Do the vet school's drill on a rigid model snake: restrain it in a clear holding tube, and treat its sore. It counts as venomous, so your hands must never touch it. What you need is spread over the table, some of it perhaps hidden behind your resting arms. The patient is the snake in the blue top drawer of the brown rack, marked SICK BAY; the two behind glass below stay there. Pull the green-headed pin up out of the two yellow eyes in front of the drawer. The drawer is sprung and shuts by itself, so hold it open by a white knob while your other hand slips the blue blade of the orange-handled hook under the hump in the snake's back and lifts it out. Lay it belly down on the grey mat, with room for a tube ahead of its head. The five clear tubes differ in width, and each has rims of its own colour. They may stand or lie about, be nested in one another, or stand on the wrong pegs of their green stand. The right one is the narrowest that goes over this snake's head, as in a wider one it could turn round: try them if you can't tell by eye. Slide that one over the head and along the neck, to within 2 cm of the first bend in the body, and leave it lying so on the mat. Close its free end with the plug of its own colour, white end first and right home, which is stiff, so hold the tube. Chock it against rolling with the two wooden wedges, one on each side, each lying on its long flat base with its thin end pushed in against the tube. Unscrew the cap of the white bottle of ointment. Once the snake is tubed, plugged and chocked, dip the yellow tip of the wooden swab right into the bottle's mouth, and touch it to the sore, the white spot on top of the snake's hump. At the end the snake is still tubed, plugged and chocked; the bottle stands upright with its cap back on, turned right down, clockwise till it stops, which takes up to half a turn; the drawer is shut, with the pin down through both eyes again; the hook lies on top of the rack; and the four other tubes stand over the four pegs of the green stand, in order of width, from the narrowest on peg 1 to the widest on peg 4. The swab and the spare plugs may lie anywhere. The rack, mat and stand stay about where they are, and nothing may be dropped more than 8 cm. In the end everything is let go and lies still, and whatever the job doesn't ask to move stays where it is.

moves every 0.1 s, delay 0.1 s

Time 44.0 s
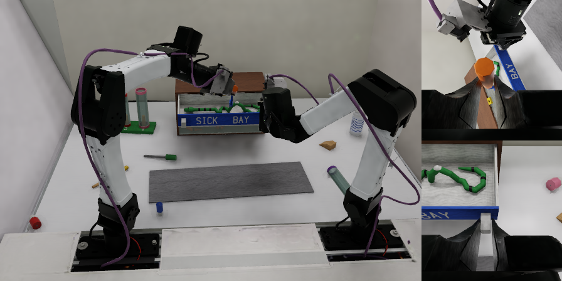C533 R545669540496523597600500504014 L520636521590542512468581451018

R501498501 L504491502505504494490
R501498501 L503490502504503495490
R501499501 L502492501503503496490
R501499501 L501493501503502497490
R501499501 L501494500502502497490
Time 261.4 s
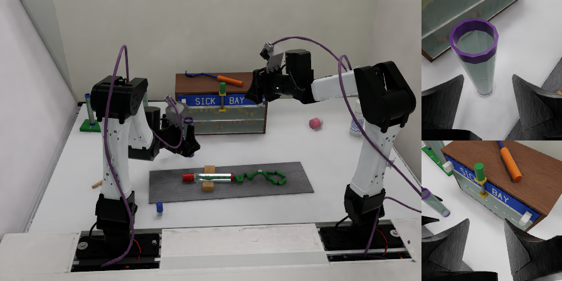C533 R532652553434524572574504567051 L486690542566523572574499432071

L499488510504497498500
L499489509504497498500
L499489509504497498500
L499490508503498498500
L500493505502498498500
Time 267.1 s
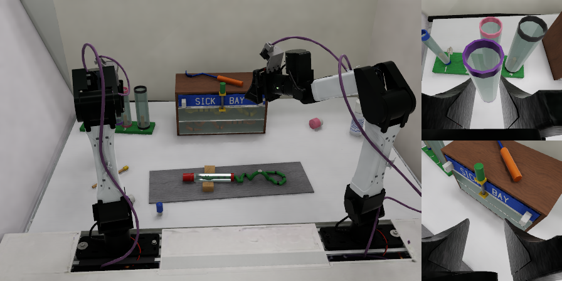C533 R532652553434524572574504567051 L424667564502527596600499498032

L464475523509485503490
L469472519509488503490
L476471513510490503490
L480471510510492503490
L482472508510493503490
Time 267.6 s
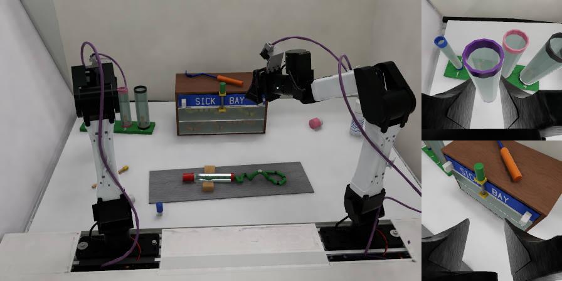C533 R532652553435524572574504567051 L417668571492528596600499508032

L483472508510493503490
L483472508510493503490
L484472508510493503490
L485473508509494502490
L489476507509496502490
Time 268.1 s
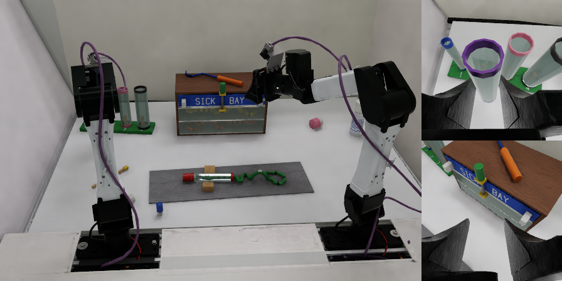C533 R532652553434524572574504567051 L414667571489527596599500512032

L494482505507498502490
L498490503504500501490
L501496501
L502499500
L502500500
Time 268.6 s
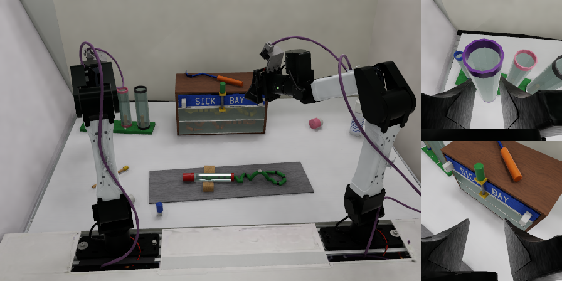C533 R532652553434524572574504567051 L412662573485520597599501515032

L502500500
hold
L500498511
L498497522
L497500529499500501490
L498511528496500500490
L501525522494500499490
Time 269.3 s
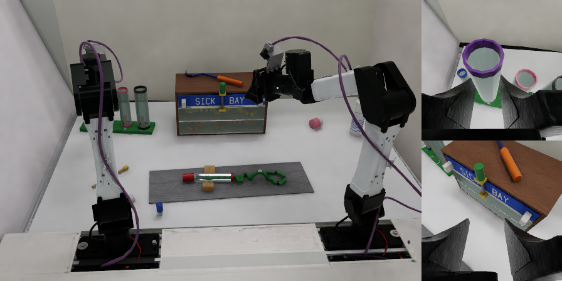C533 R532652553435524572574504567052 L410657580485515598599501515032

L502530518493500499490
L503532512494501499490
L505530508495501499490
L507526504496501500490
L507521503
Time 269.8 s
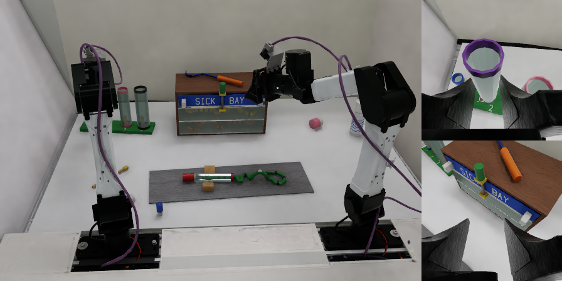C533 R532652553435524572574504567052 L408665586484520597599501516032

L507513502
L508509501
L508509500
L508509500
L508510499
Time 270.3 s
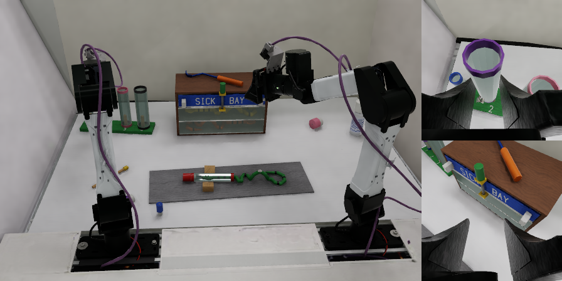C533 R532652553435524572574504567052 L408667587484519597599501516032

L508511499
L507511499
L505511498
L501511497
L499508497
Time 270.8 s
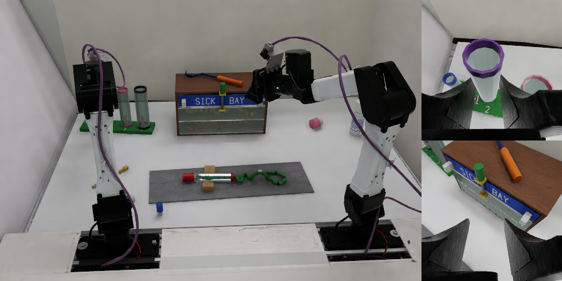C533 R532652553435524572574504567052 L410668587485519597599501515032

L499504498
hold
hold
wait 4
L499500501
L500501503502500500490
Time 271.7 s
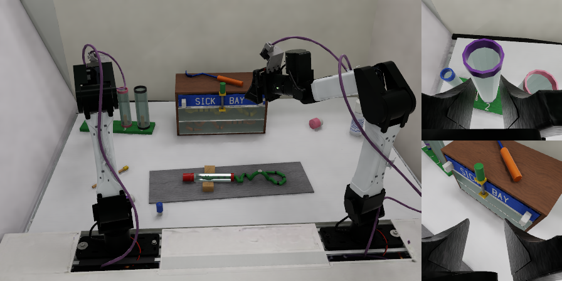C533 R532652553435524572574504567052 L410670587485521597599501515032

L500503504
L500505505
L499509504
L499509503
L500507503
L500506501
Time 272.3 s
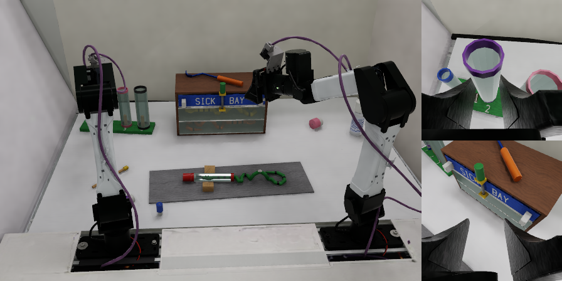C533 R532652553435524572574504567052 L410672588485520597599501515032

L500507500
L500509499500500500490
L500511499
L500511499499500499490
L500510499
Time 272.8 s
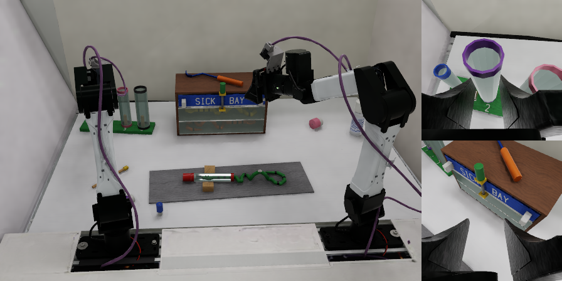C533 R532652553435524572574504567052 L410675587485520597599501515032

L501510500
L501510501
L501511501
L500511501
L500510501
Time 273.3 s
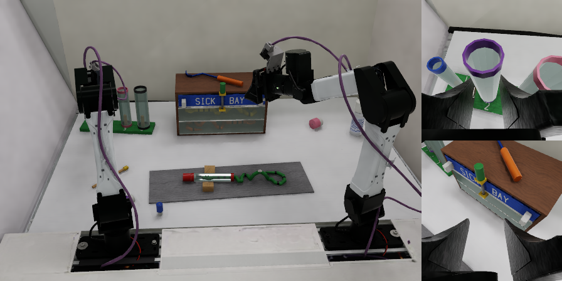C533 R532652553435524572574504567052 L410678587485521597599501515032

L500507502
L499507503
L499508503
L499509504
L500508503
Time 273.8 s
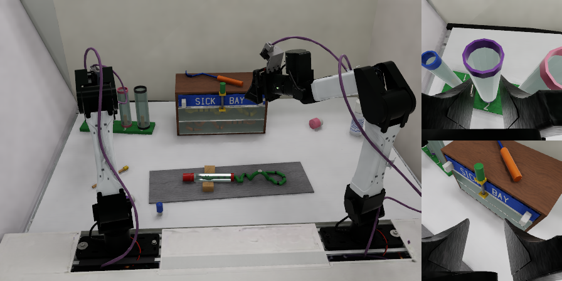C533 R532652553435524572574504567052 L410682587485521597599501515032

L500503503
L500499503
L500499502
L500499502
L500499502
hold
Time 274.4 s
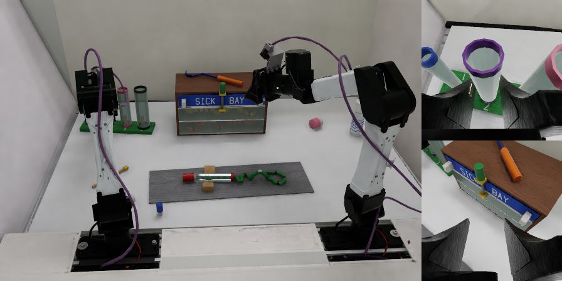C533 R532652553435524572574504567052 L410683587485521597599501515032

hold
hold
hold
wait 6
R519502503500507500505 L500499501500500500514
R538504506500515499505 L500499501500500500507
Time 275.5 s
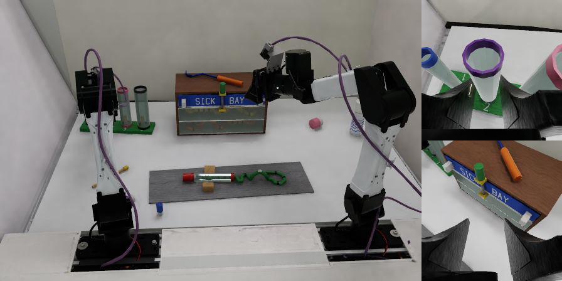C533 R533652553435524572575504567052 L409683588485521597599501515032

R563507509501524499510 L500499501500500500506
R578502512503530500507
R586499514504534501512 L502491488
R588498516505536501507 L504482477
R589500517505536501512 L505473466
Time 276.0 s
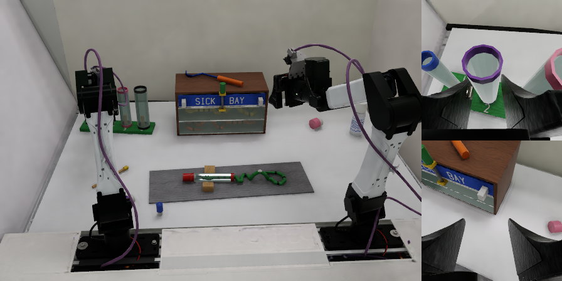C533 R558657556459526588591502541067 L409683588485520597599501515038

R590502516504536500508 L507460459
R591502515504537500506 L505461470
R591502514504537500500 L502473481
R587503512504535500500 L500494488
R584508512503534500500 L500510489495500499500
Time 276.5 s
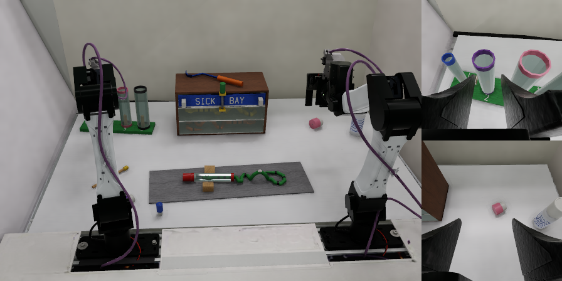C533 R589659560498523597600500502076 L412670580485516598599502515038

R573512510502530500500 L500510489495500499500
R563510509502526500500 L500510489496500499500
R549503509503521500500 L499507490496500499500
R540496509504518500500 L499500493
R529491510505513500500 L499492497
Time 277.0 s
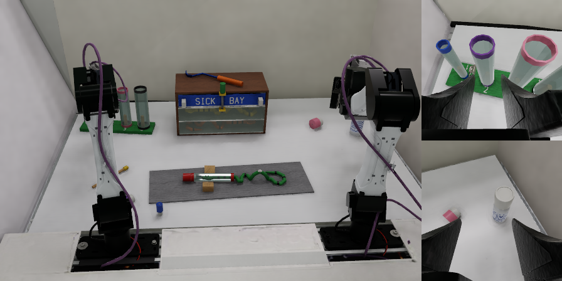C533 R618665562535523591594498465076 L412675578485522596599501515038

R521489509505510500500 L500489499
R513491507504506501500 L501492501
R508492506503504501500 L501498501
R505493506502503501500 L501502501
R503493506502503500500 L500502501
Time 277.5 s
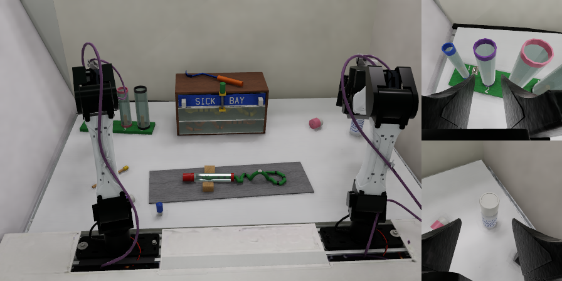C533 R624664563542521588590499457076 L412672577485521597599501515038

R503494506502502500500 L500502501
R503495505 L500502501
R502496505 L500502501
R501497503 L500502501
R501498501 L500502501
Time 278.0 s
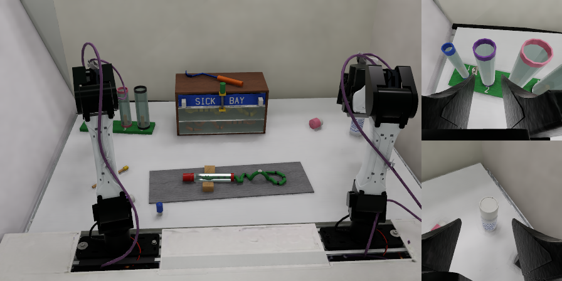C533 R625663564543520588590499456076 L412672577485521597599501515038

L500502501
L500502501
L500502501
hold
L500502501
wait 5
R504510507500500500491
R508518515500500500491
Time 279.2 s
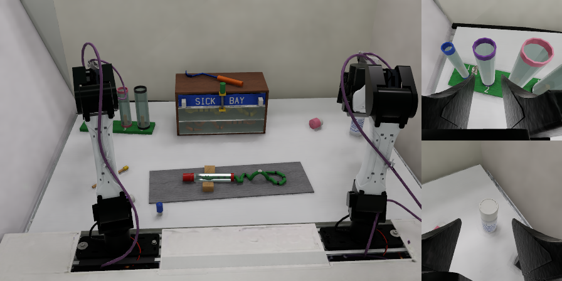C533 R625662565544519588590500455075 L412673577485521597599501515038

R510523519500500500491
R510521521 L500498500
R507511520 L500498500
R505502520504498500500
R504500519504498500500
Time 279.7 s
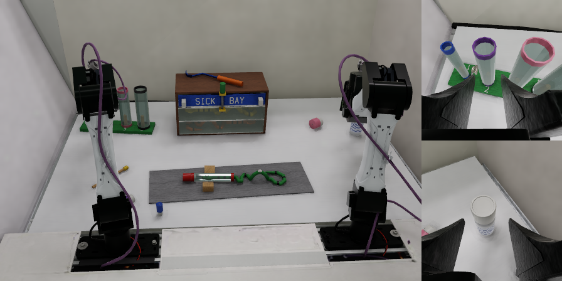C533 R629673570546522586589499454066 L412673577485521597599501515038

R503502517503498500500
R502503514
R502503512
R501502510
R501501510
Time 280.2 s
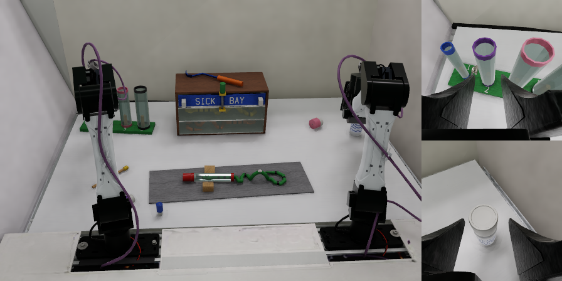C533 R631675574546521587589500454066 L412673577485521597599501515038

R501501509
R500502509
R500500507
R499499505
R498498504
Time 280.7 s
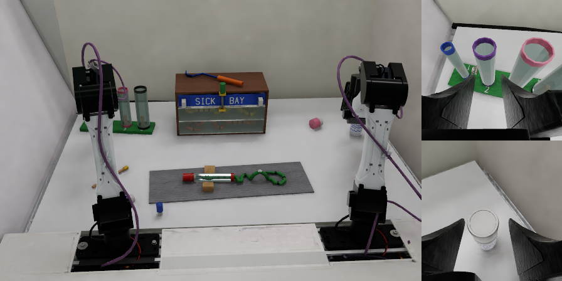C533 R632676576545520587589500454066 L412673577485521597599501515038

R498498504
R498498504
R498498503
R498499503
hold
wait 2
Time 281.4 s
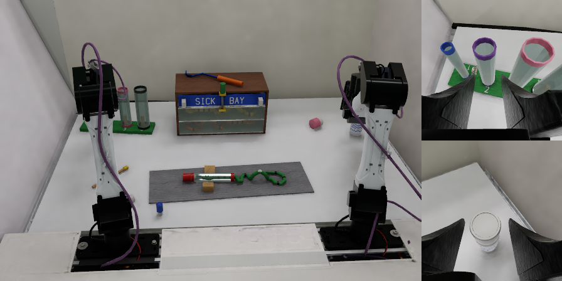C533 R632676577544519588589500455066 L412673577485521597599501515038

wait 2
R500497498
R499495497
R499495497
R499495497
R499495497
R499495497
R499495497500500500460
R499496497499500500460
R499496497499500500460
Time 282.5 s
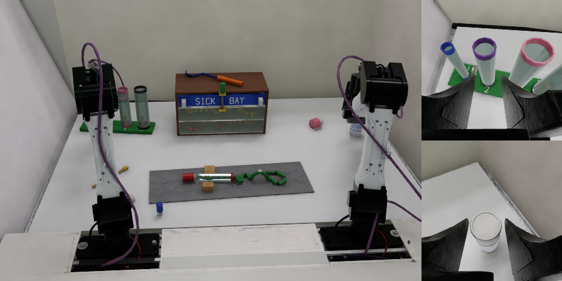C533 R632676577544520588589500455046 L412673577485521597599501515038

R499497497500500499461
R500497498500500499461
R500497499501500499461
R500497499
R500497500
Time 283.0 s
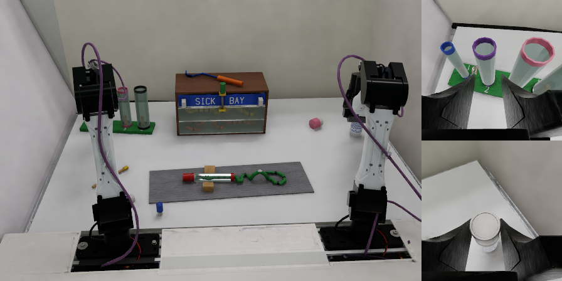C533 R632676577544521587589500455039 L412673577485521597599501515038

R500498500
R500497501
R500498501
R500497501
R500497501
R500497501
R501497501
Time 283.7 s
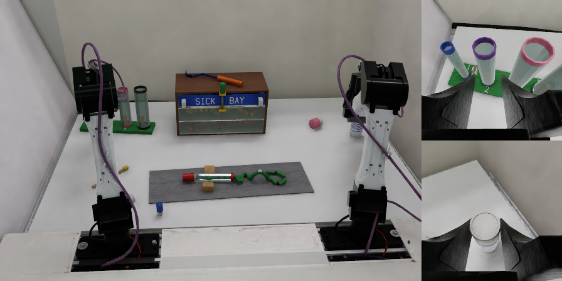C533 R632676576544521587589499455039 L412673577485521597599501515038

R501498500
hold
hold
hold
hold
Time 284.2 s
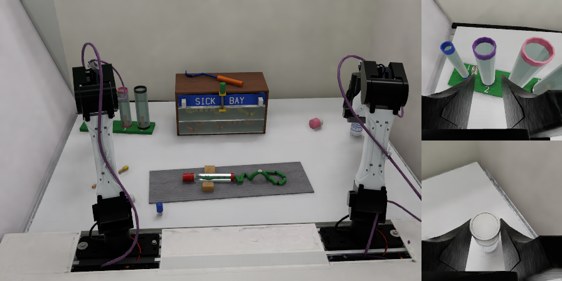C533 R632675577544520588589500455039 L412673577485521597599501515038

R501485500
R500470500
R494460499500499500490
R488456499500497500490
R468466495499491500490
R448482490496486501490
R424495484494479501490
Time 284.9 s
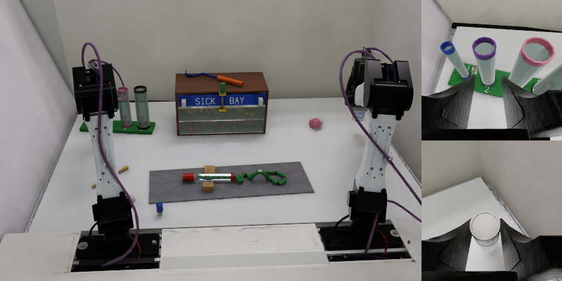C533 R629659575542514589590501457039 L412673577485521597599501515038

R411505479492475500490
R406511475492474500490
R406511475492473499490
R408511475493474499490
R409511475493474499490
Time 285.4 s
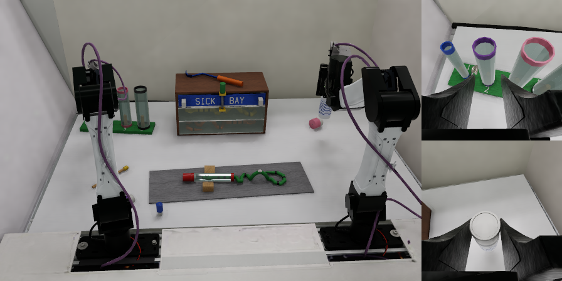C533 R598654569517514597598501483039 L412673577485521597599501515038

R409512475493474498490
R409514474493474498490
R409516473493474497490
R410516473494474497490
R410515474495474497490
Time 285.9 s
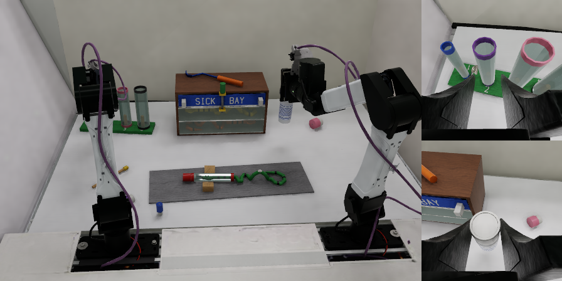C533 R558652558481516597598501519039 L412673577485521597599501515038

R409514476495474497490
R407514479495474497490
R404513479496474497490
R404514478496474497490
R404516476496473497490
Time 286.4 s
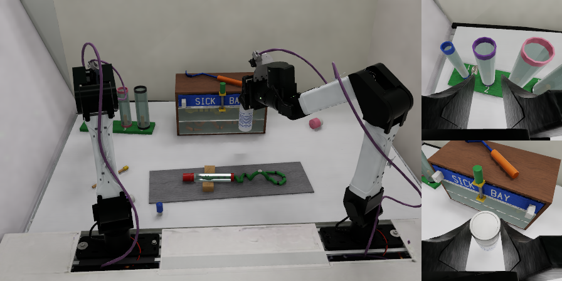C533 R527653549455517587589500546039 L412673577485521597599501515038

R404518476496473497490
R405519475497473497490
R408521475497474496490
R411524474497474496490
R423525476497477496490
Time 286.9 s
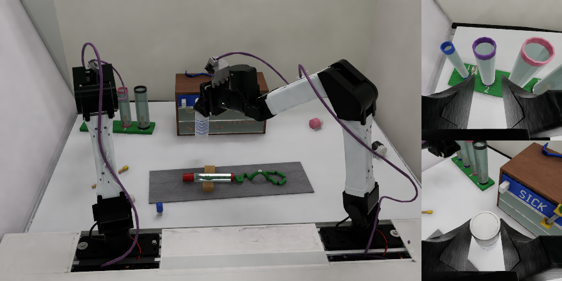C533 R488655540428517567568500573039 L412673577485521597599501515038

R433525479496479496490
R448525482496483495490
R456523484497485495490
R468521487497488495490
R475521488497490496490
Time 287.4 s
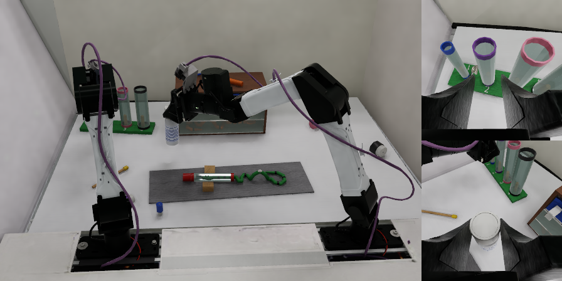C533 R467658535416517551552500585039 L412673577485521597599501515038

R483520491497493496490
R488520493497495496490
R490518494497496496490
R490517494497496496490
R490517495497496496490
